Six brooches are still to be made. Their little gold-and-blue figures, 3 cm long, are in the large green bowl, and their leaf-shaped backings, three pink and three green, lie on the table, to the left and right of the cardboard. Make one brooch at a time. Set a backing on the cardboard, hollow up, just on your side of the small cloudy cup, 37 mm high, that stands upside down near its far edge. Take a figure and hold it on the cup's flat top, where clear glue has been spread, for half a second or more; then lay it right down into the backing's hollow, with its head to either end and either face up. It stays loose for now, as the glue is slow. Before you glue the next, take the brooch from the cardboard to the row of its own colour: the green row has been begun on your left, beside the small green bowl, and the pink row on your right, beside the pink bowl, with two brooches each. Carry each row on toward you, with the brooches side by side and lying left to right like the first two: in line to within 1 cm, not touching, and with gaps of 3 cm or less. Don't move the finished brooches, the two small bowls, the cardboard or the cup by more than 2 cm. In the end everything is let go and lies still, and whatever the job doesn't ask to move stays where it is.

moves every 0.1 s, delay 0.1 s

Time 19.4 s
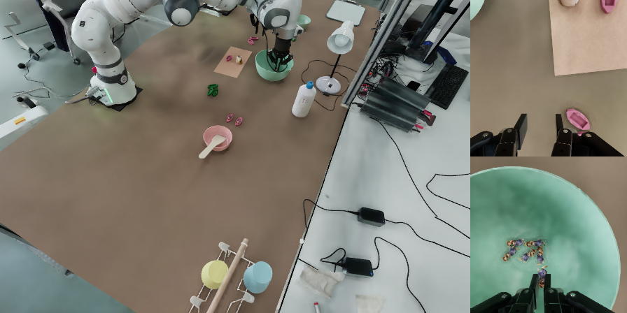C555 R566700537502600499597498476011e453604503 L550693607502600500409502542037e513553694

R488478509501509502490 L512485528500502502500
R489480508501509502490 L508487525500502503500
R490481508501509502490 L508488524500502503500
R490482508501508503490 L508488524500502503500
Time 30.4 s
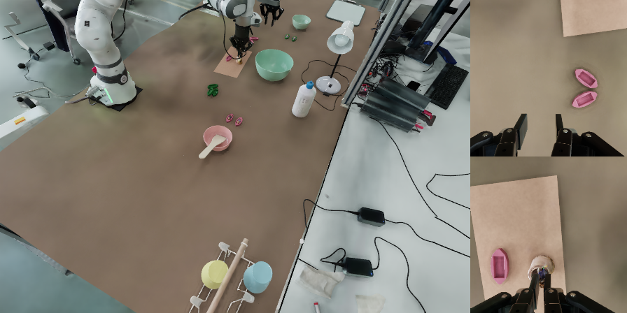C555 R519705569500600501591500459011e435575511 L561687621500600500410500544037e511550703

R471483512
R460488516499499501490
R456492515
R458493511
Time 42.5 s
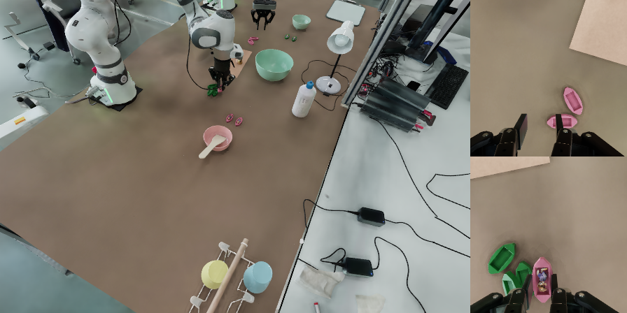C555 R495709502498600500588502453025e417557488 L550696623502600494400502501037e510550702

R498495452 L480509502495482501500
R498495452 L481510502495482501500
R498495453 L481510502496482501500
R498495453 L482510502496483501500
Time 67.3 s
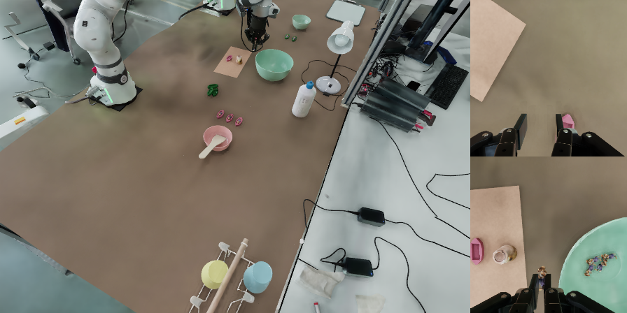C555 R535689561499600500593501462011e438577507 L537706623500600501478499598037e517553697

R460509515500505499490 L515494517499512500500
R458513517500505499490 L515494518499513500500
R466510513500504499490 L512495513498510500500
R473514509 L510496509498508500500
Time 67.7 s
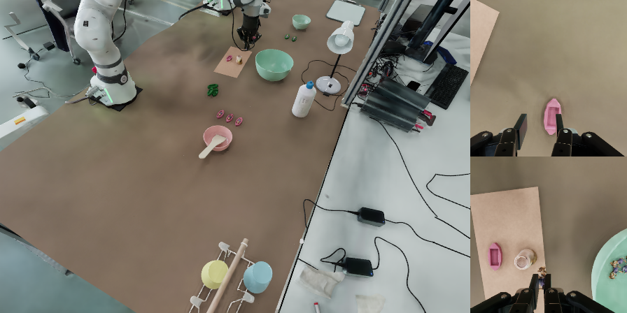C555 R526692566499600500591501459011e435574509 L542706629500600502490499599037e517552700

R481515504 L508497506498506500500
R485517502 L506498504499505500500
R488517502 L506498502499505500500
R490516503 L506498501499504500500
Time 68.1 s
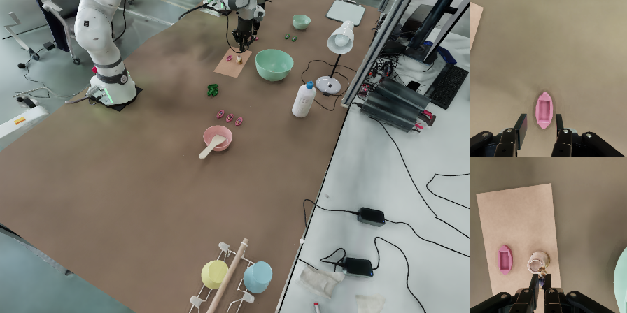C555 R521697568498600501591502458011e434573509 L543706632500600501495499600037e516551701

R494515503 L506499500499503500500
R496514503 L506501499
R499515502 L505502498
R500515501 L505504498
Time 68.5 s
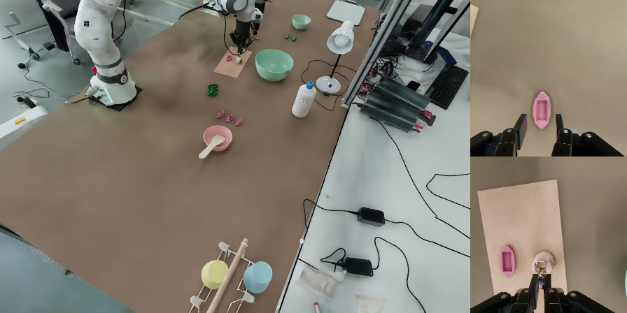C555 R519700569498600501591503458011e434573510 L543707633500600501496499600037e516551701

R500516501 L506505498
R500514501 L506505497
R500510501 L506505496
R501507501498500498490 L505504495
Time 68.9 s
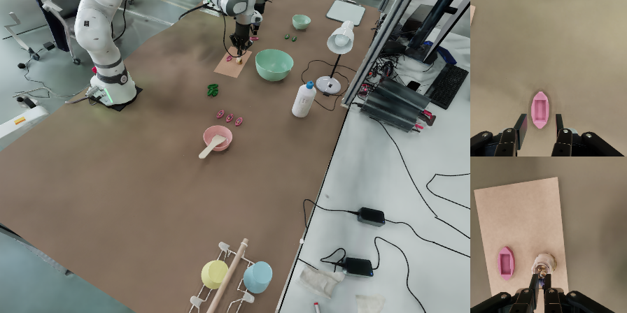C555 R518703569498600502590503457011e435574510 L544707633501600501497499600037e517551701

R501505501498500498490 L504504495
R501505501498500498490 L504504495
R501505501498500498490 L504504495
R501504501 L503504495
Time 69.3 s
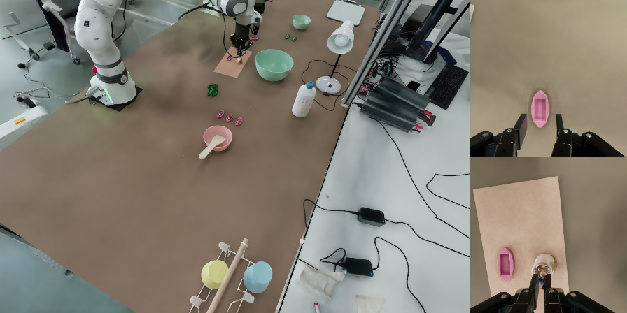C555 R518703569498600501590503457011e435575510 L544707633501600501497499600037e517551701

R501504500 L502504495
R501502500 L502503495
L502502495
L502501496
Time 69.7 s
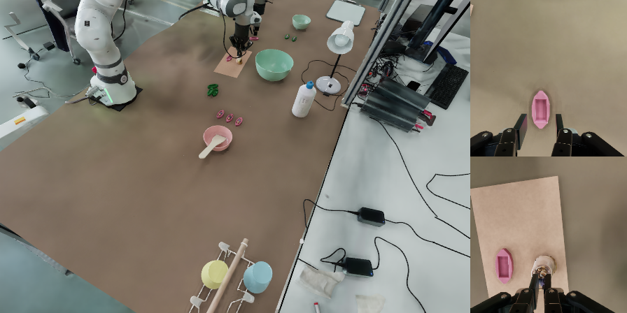C555 R518704569499600500590501457011e435575511 L544708633501600500498500600037e518552701

L502500498
hold
hold
hold
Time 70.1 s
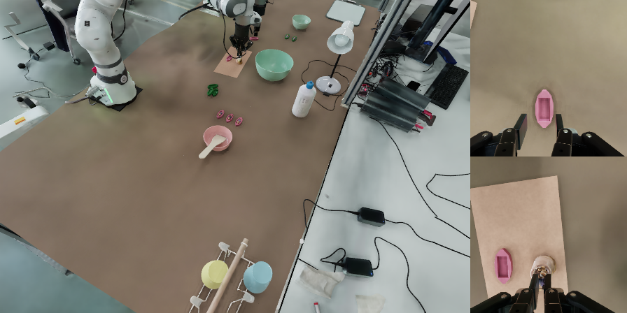C555 R519705569499600500590501457011e435575511 L545708632500600500498500600037e519552700

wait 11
R500500500
R500502500
R500503500
R500504500
R500505500
R500506500
R500508500
R500509500
R500509500
R500508500
R500507500
R500506500
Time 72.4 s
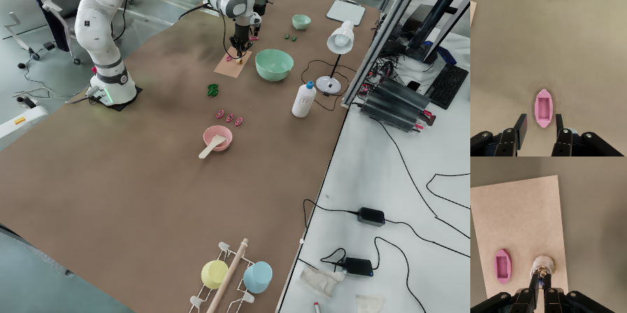C555 R518705569499600500590501457011e435576511 L545708632500600500498500600037e519552700

R500506500
R500504500
R500504499
R500504499
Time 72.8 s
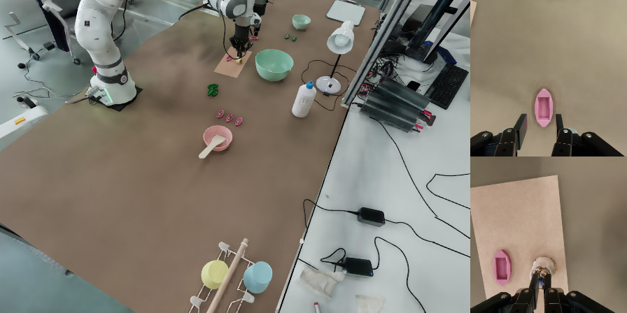C555 R519706569500600500590501457011e436576511 L545708632500600500498500600037e519552700

R500504499
R500504499
R500503499
R500503499
R500503499
R500503499
R499503499
R499500499
R499497500
R499494500
R499491500
R499487500
R499484500
R497482501
R494480502
R483481507
R472482513
R461487517
R457490517499499500490
R460492514
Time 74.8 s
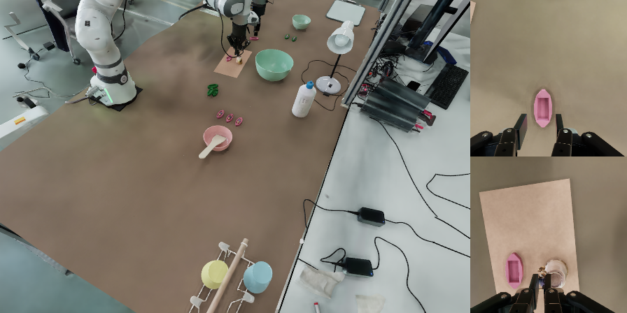C555 R514706573499600500590501457011e434575512 L545708632500600500498500600037e519552700

R470490507
R481493501
R489496497
R493498496
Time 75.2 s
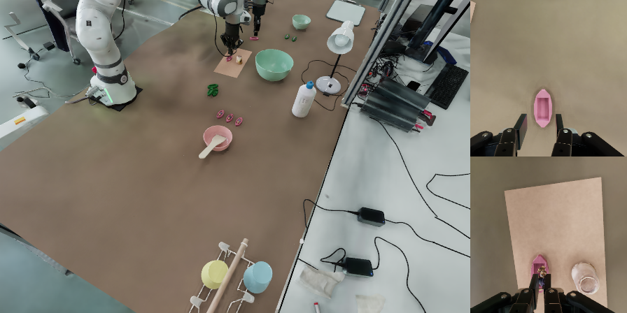C555 R506708577499600500591501458011e432573514 L545708632500600500498500600037e519552700

R495499497
R497498497
R498499498
R499501499
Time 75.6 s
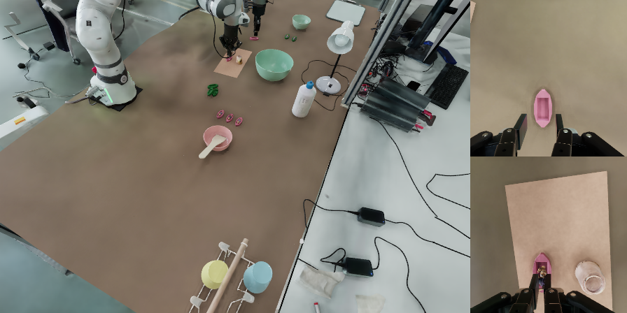C555 R505710576499600500591501458011e432573514 L545708632500600500498500600037e519552700

hold
R500501500
R500501501
hold
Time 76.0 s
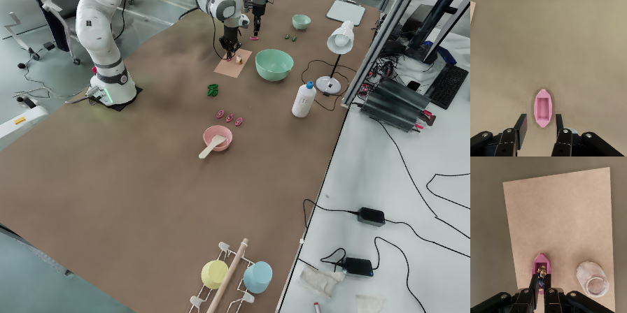C555 R504712576499600500591501458011e433574514 L545708632500600500498500600037e519552700

R500497501
R500495501
R501493501
R501493501
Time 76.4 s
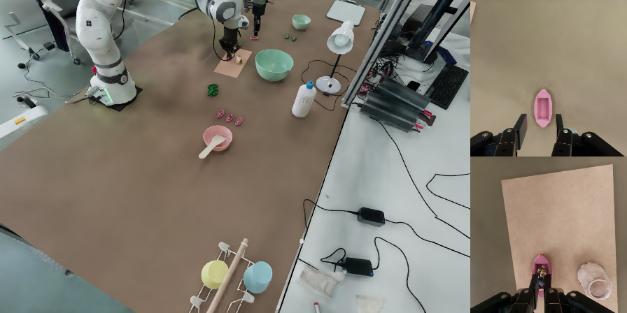C555 R504713576499600500591501458011e433575514 L545708632500600500498500600037e519552700

R501493501
R500493501
R500493501
R500493500
R501494499
R500495498
R499497497
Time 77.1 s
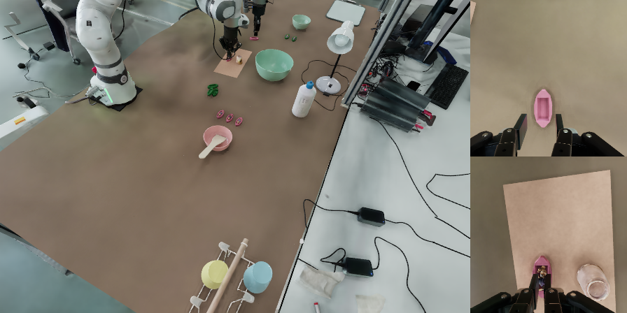C555 R505712577500600500591500458011e433574514 L545708632500600500498500600037e519552700

R498499498
R497501498
R497501498
R497501498
R497501498
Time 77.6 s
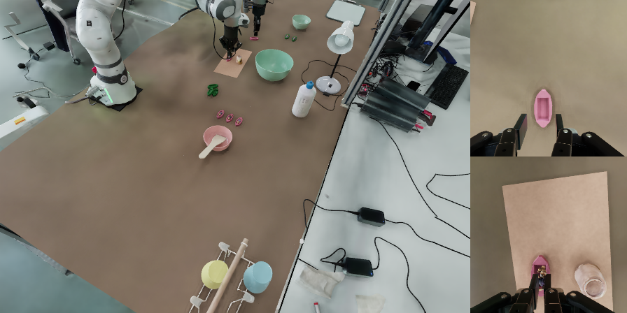C555 R505711576500600500591500458011e433574514 L545708632500600500498500600037e519552700

R498500499
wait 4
R498500500
R497501499501502500490
R497501499
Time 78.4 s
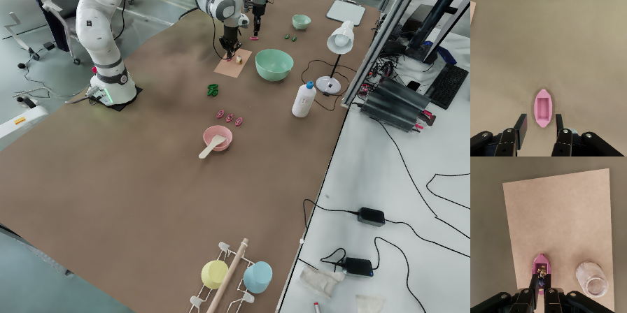C555 R505712576500600499591500458011e433574514 L545708632500600500498500600037e519552700

hold
hold
hold
R501501502
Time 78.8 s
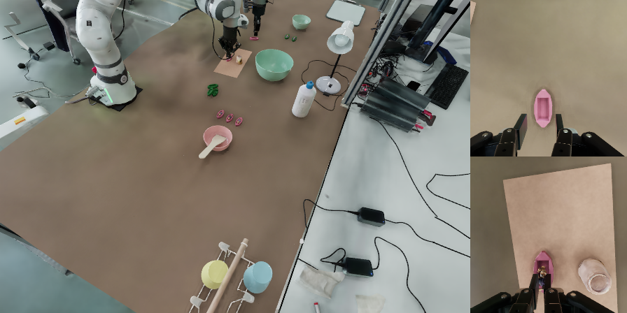C555 R504712575499600499590500457011e432574514 L545708632500600500498500600037e519552700

R501503502
R501505502
R501506502
R501505502
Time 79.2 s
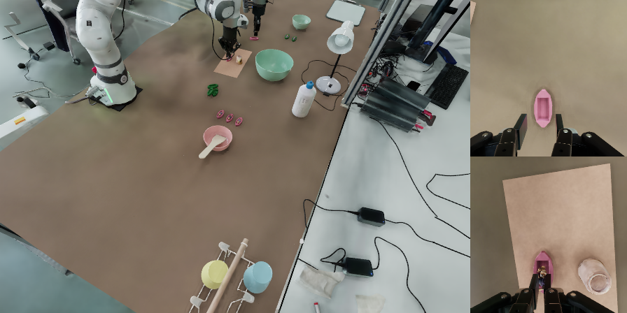C555 R504712575500600500590500457011e432574514 L545708632500600500498500600037e519552700

R501504502
R502504503
R502504503
R502504503
R501504503
R501504502
R501504502
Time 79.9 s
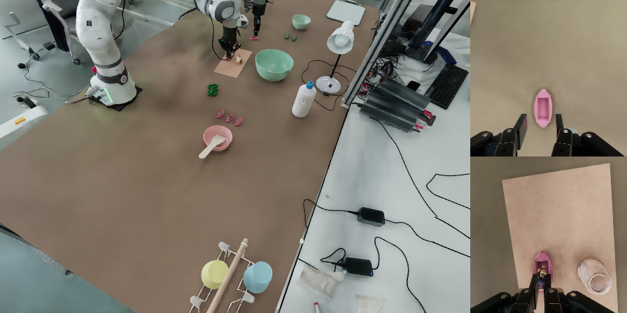C555 R504712575500600500590500456011e432574514 L545708632500600500498500600037e519552700

R501504502
R501503502
R501502502
R502501502
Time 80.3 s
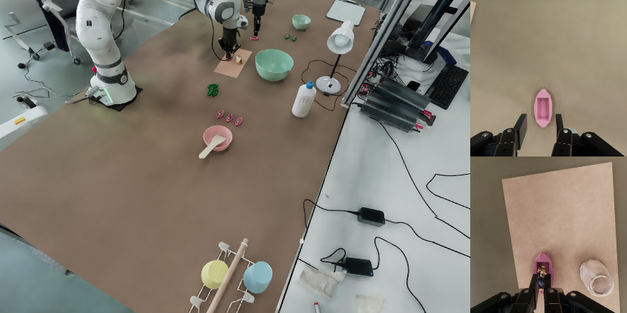C555 R503713576500600500590500456011e433574514 L545708632500600500498500600037e519552700

R502500502
R502499502
R502499502
R502499501
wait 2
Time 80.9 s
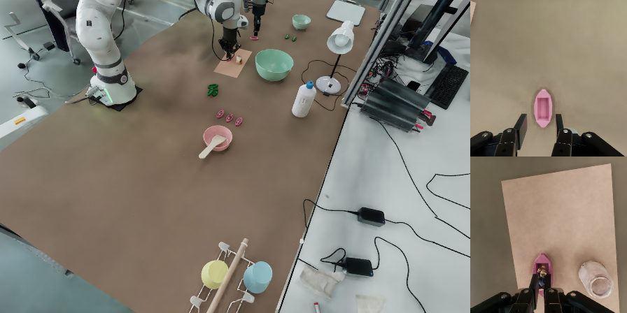C555 R504713576500600501590500456011e433574514 L545708632500600500498500600037e519552700

hold
hold
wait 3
R499499500499500500529
R499499500499500500529
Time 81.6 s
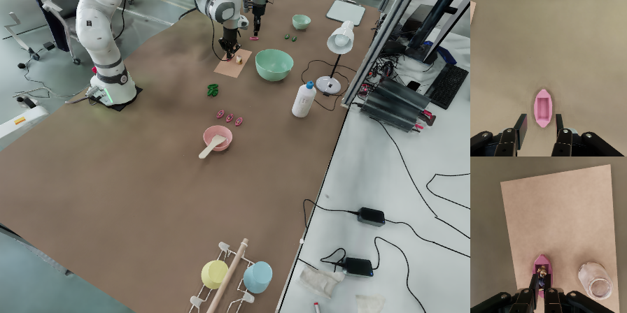C555 R504713576500600501590500456011e433574514 L545708632500600500498500600037e519552700

R499499500499500500529 L498506500
R499499499499500500516 L496511501
L495514501
L495515500
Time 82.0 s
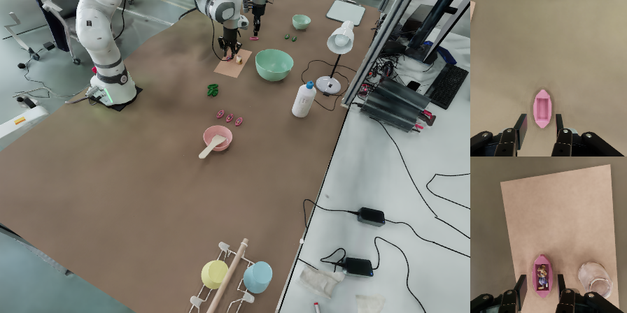C555 R504713576500600501590500456040e433574514 L545709633501600500497500600037e519552700

R500501500 L496517499
R500502499 L497518497
R501503499 L497519497
R501503499500499500500 L497518496
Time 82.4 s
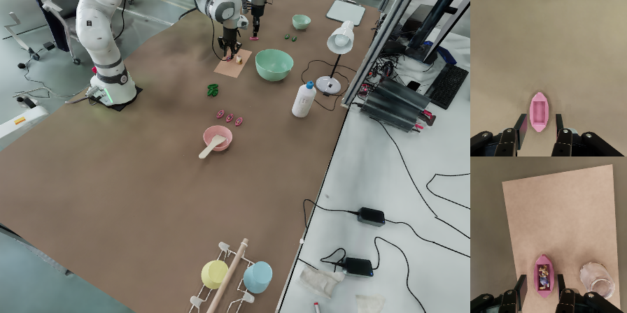C555 R504713576500600500590500456040e433574515 L544710633502600500497500600037e520553699

R501505498 L498517496
R502506498 L499517495
R502506498 L499514495
R503505499 L499513494
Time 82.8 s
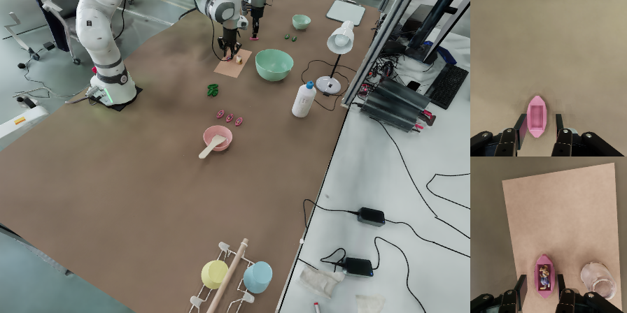C555 R503714576499600500590501456040e433575515 L544713634502600500497500600037e521554698

R503503499 L500511494
R503502499 L500510493
R503502499 L500509493
R503502499 L500509493
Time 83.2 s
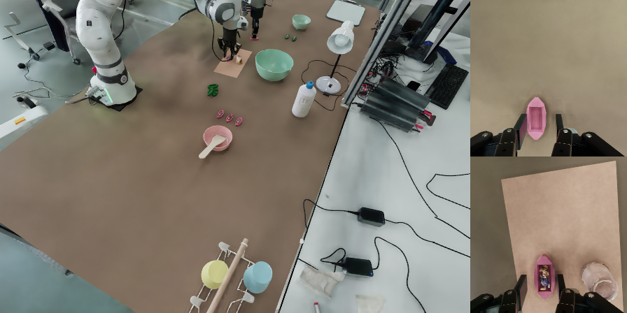C555 R503715576499600500590501456040e433575515 L543713634501600500497500600037e522554698

R503502499 L501509494
R503502500 L501507494
R502501500 L501505496
R502501500 L501502498
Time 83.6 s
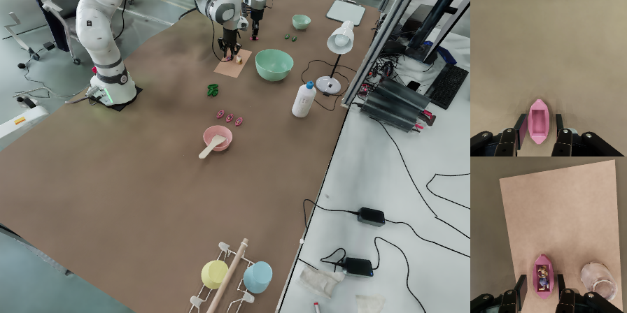C555 R504715576499600500590501456040e434575515 L543716633500600500498500600037e524556696

hold
L500497501
L500497501
L500497502
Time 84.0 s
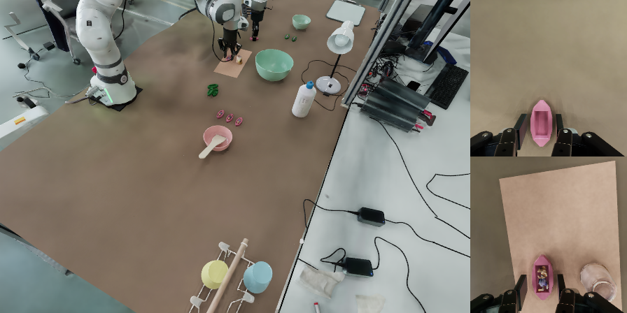C555 R504715576499600500590501457040e434575515 L543717632500600500498500600037e526557695

L500497502
L500497502
L500497502
L500497502
L500497502
L500497502
L500497502
L500498502
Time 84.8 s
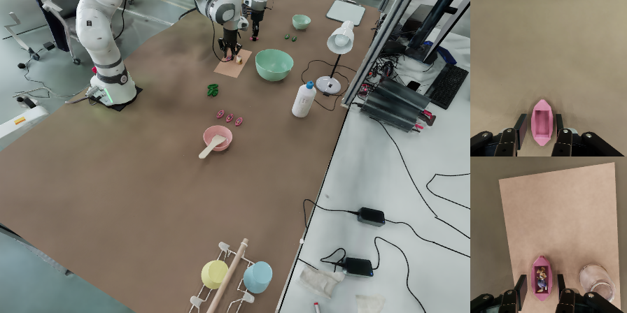C555 R504715576500600500590500457040e434576515 L544716632500600500498500600037e526557695

L499498503
L498499503
L498500503
L499500502
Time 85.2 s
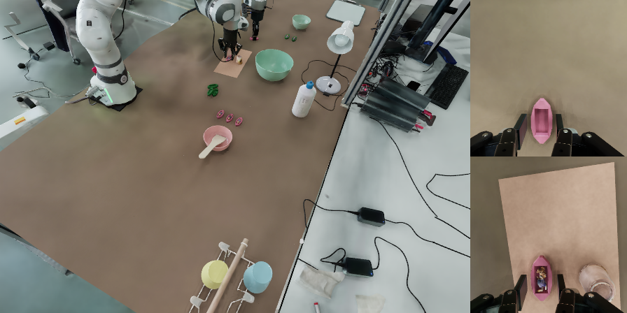C555 R504715576500600500590500457040e434576515 L544716632500600500498500600037e525556696

hold
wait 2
L500501499
L500502499
R499500500500500500460 L500502499
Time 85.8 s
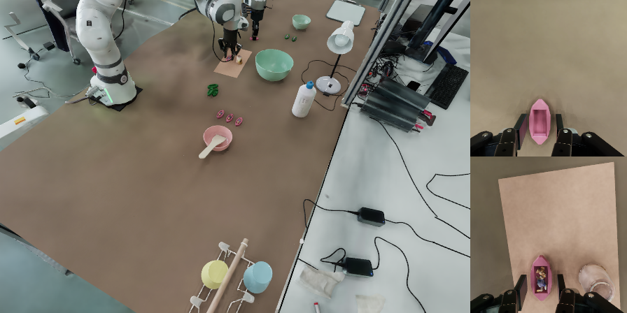C555 R504715576500600500590500457040e434576515 L543716633501600500498500600037e525556696

R499499500500500500460 L500502499
R499499500500500500463 L500502499500501501463
R499499500500500500475 L500502499500501501463
R499499500500500500475 L500502499500501501463
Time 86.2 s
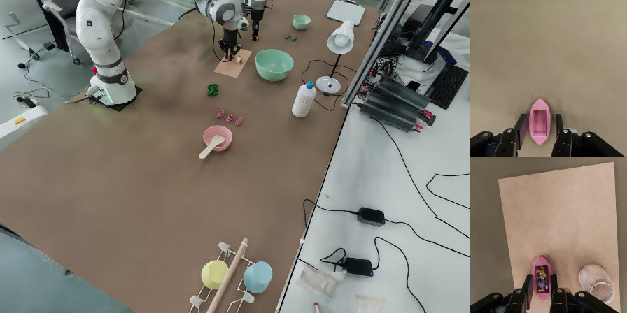C555 R504715576500600500590500457025e434575515 L543716633501600500498500600031e525556696

R499499500500500500475 L500502500500501501475
R498487498 L501502500500501501475
R497474496 L501502500500501501475
R491472482 L500494499
R484474468 L499486498
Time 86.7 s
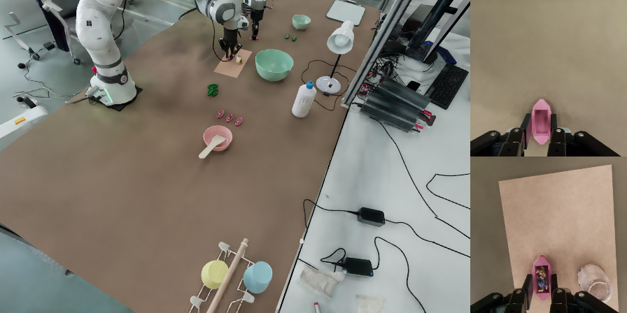C555 R505714576500600501590500457025e433574514 L543716632500600500498500600025e524556696

R477479456 L499478498
R474484450 L496478491500496499490
R474488449 L492480486500491498490
R474489450 L487484480501487498490
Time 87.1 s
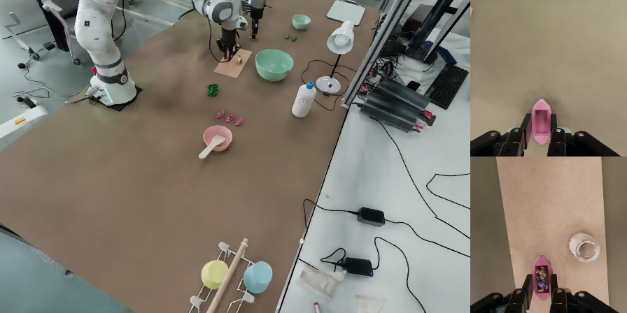C555 R502710565500600499590499457025e429569509 L542712630499600499497501600025e523555698

R479490464 L487488483501488499490
R482490465 L485491478501487500490
R484489464 L484493475501485500490
R485490458 L482495472501482500490
